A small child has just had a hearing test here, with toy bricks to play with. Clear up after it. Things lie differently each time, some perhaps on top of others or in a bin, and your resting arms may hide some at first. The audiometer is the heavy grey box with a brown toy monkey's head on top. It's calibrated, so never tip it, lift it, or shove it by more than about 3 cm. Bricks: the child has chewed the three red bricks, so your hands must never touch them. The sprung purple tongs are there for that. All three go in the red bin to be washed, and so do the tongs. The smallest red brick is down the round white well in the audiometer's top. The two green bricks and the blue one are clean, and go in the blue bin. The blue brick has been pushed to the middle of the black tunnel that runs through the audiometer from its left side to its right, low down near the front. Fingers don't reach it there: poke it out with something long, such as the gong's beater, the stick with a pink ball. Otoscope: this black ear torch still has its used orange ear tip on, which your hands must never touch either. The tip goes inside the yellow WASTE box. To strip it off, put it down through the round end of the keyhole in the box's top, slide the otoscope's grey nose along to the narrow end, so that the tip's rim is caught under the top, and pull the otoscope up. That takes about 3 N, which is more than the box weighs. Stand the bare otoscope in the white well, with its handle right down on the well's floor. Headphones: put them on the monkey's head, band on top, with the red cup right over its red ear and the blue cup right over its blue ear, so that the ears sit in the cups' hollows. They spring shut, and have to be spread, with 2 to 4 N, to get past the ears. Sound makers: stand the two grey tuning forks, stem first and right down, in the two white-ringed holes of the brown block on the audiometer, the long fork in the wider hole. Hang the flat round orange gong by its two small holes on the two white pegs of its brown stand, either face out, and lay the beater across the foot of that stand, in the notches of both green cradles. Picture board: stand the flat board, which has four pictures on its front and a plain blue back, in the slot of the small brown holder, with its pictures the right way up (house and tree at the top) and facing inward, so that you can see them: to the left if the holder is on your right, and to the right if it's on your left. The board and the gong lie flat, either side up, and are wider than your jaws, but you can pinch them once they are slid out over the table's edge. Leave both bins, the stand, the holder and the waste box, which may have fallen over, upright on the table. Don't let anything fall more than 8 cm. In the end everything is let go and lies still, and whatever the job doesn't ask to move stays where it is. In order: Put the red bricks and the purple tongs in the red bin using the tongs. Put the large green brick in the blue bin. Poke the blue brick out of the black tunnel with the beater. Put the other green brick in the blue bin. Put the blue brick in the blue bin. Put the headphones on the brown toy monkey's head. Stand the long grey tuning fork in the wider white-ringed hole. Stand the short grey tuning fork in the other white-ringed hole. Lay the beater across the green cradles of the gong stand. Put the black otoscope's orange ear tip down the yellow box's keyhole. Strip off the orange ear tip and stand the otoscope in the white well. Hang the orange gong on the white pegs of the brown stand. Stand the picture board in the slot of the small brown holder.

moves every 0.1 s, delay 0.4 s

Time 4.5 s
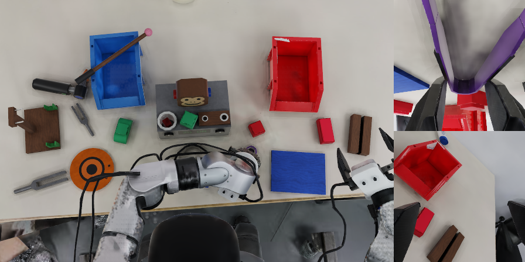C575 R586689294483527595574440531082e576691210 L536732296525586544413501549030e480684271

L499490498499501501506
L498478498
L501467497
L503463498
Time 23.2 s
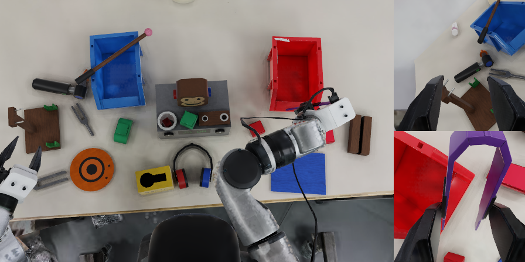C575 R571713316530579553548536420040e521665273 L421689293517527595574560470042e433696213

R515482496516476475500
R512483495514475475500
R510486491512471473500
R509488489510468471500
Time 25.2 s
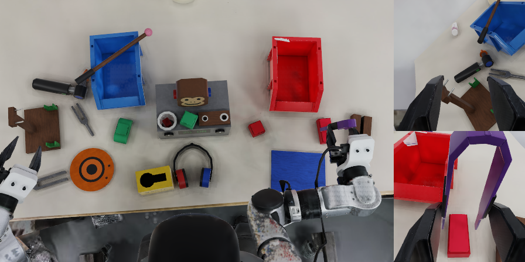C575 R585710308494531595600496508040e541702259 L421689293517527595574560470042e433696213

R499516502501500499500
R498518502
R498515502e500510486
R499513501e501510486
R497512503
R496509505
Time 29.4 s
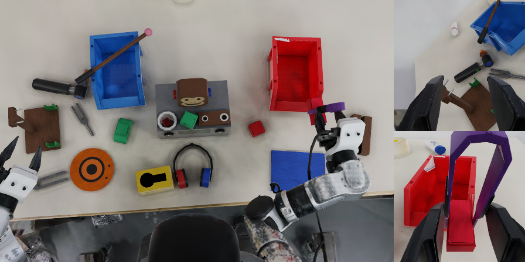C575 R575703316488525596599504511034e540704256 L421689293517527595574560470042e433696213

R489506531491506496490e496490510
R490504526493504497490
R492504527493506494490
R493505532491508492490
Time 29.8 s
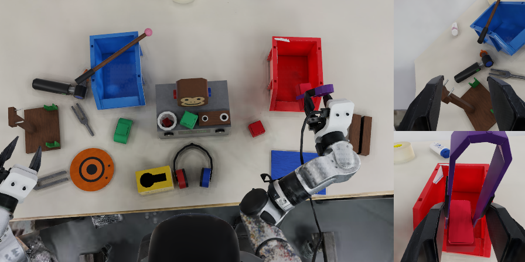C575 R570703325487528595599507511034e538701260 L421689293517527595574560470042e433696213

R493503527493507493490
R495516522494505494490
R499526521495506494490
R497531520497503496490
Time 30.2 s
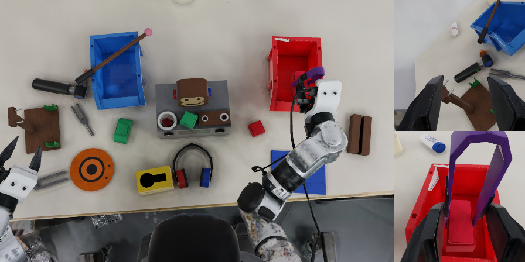C575 R567703335496536593600503504034e537698263 L421689293517527595574560470042e433696213

R498532515
R500525509
R499520507
R499510504
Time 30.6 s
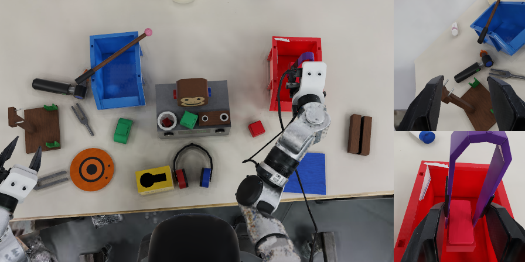C575 R565710343505544590600495497034e536695266 L421689293517527595574560470042e433696213

R499504502
R500501500500500501514
hold
R500501500500501501496
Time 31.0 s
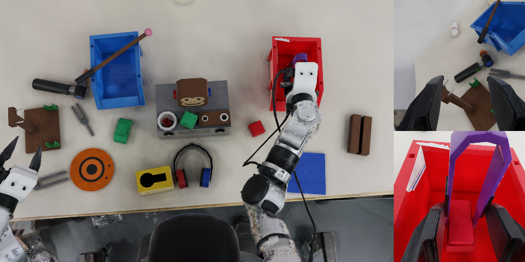C575 R565718346506544590600493496034e539695267 L421689293517527595574560470042e433696213

R500501500501501501490
R500500500501500500495
hold
hold
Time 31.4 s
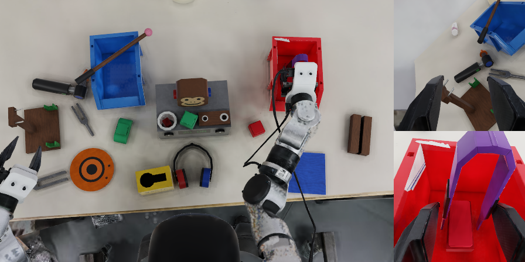C575 R565719347506544590600494496044e539694267 L421689293517527595574560470042e433696213

hold
hold
hold
R500485496
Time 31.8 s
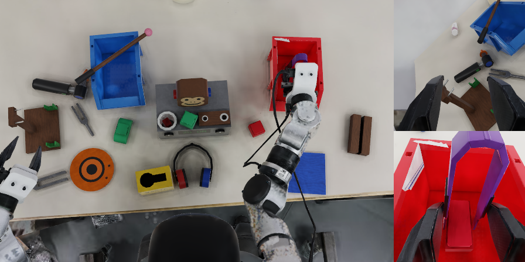C575 R565719347506543590600494496038e539695267 L421689293517527595574560470042e433696213

R500471492
R503459489
R503454489
R502469493
R500485497
R499494500
R499495501
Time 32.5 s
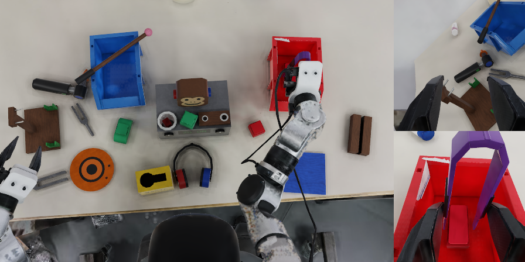C575 R565710344505543590600496496038e536694267 L421689293517527595574560470042e433696213

R499495501
R499495501
R499496501
R500498501
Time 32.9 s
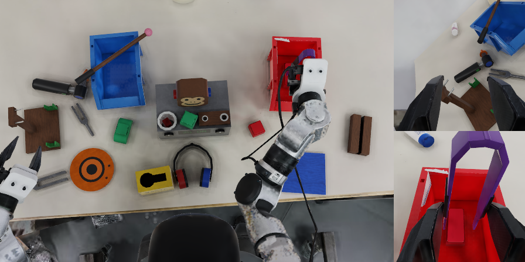C575 R565706342506543590600496496038e535693267 L421689293517527595574560470042e433696213

hold
hold
hold
R496497497508494489500
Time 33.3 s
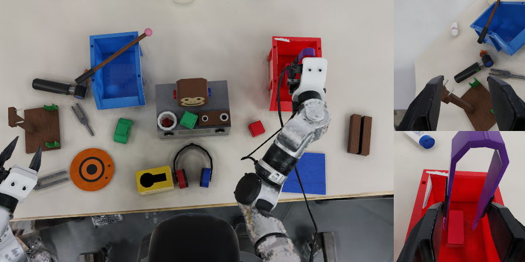C575 R565704343506543590600494496038e535694267 L421689293517527595574560470042e433696213

R493495493516487478500
R490490489524483471500
R486483489528482470500
R481480485531482471500
R479479481532482472500
R476479473534481477500
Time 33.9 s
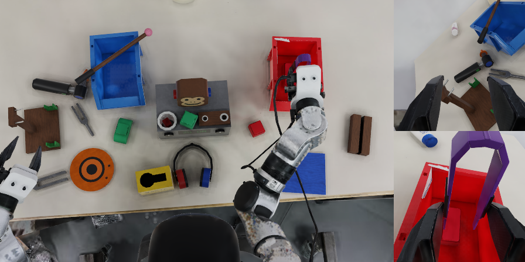C575 R564706341504534594598479503038e535699262 L421689293517527595574560470042e433696213

R473481467535479481500
R469480459534474489489
R468479454531470495489
R467479453521466505493
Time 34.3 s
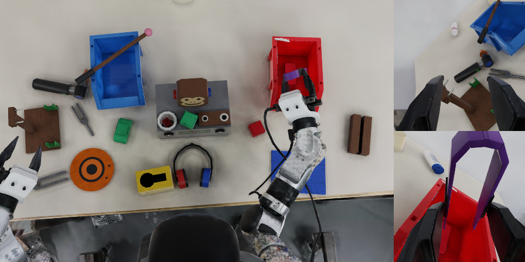C575 R559701335489502599582444510038e540707252 L421689293517527595574560470042e433696213

R469481454511464511500
R472483463497465516500
R475484471487467518500
R475485479477472519500e511504478
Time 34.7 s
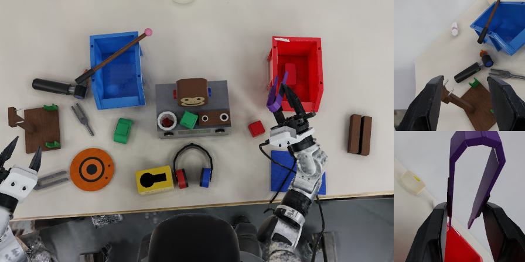C575 R547694322455470584569428511030e548709246 L421689293517527595574560470042e433696213

R475486484471476518500e514502479
R476489490469483514500
R478491494471489511500
R483494497474495507500
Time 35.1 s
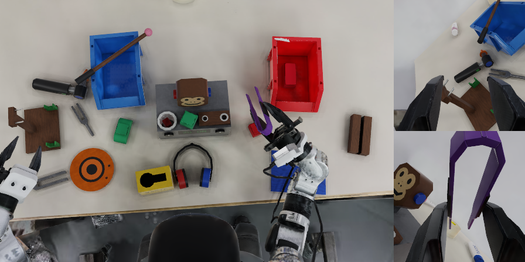C575 R535689311429463560568441544030e552709243 L421689293517527595574560470042e433696213

R486496498476498505500
R486497499477501503500
R485499499477503502500
R483501499478505500500
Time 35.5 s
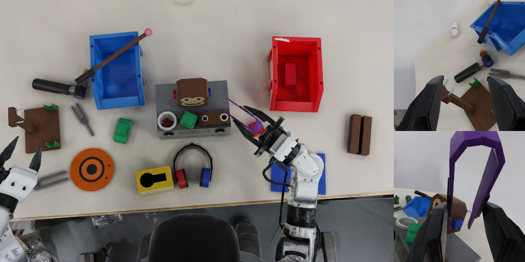C575 R524686307421473555561471574030e556709238 L421689293517527595574560470042e433696213

R482501500479506499500
R482503501481507497500
R483505502482508495500
R485506502484509495500
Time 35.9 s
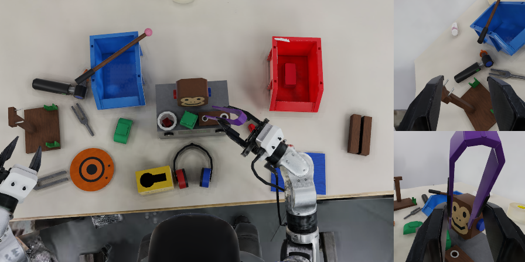C575 R517685307420487559560493579030e558708238 L421689293517527595574560470042e433696213

R488507502485509495500
R489509503488509494500
R490510504489509493500
R489512505490510491500
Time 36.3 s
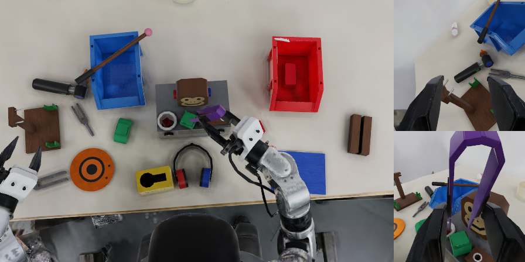C575 R508685307424504565565506576030e556707244 L421689293517527595574560470042e433696213

R488513506490510490500
R486515506490511488500
R486517508490512487500e472490515
R488521510489513486500e479488514
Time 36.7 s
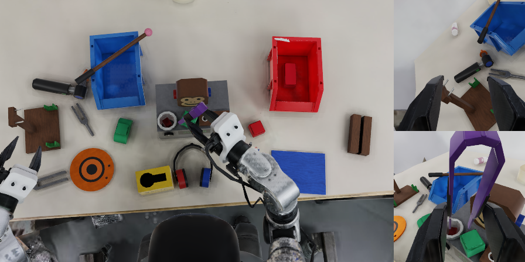C575 R501686307430518569572509569030e548706252 L421689293517527595574560470042e433696213

R486522508489511486500
R483522508489511485500
R482521509490512484500
R491517507492509490500
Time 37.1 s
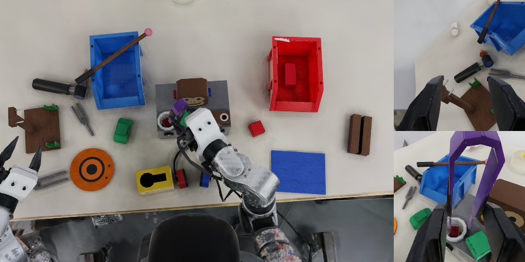C575 R494689309443534575580503559030e536702259 L421689293517527595574560470042e433696213

R500512504494505496500
R506506503497504500500
R504503502498502501500
R503502501498502502500
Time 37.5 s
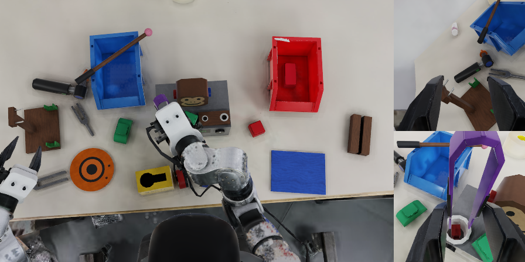C575 R487694312459550577586492551030e528697263 L421689293517527595574560470042e433696213

R502502501498502502500
R502502501498501502500
R502501501
R501501501
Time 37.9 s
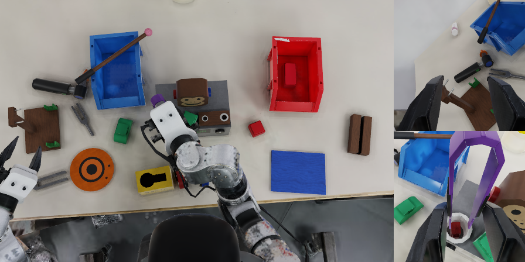C575 R487696312464552577587489548030e526697263 L421689293517527595574560470042e433696213

hold
hold
hold
R500503500499500501500
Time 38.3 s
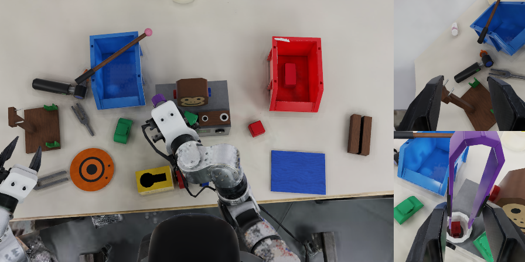C575 R487696313464553577587490548030e526697262 L421689293517527595574560470042e433696213

R500506499498500501500
R500508499497500502500
R500508499497499502500e513502502
R499506499e515500504
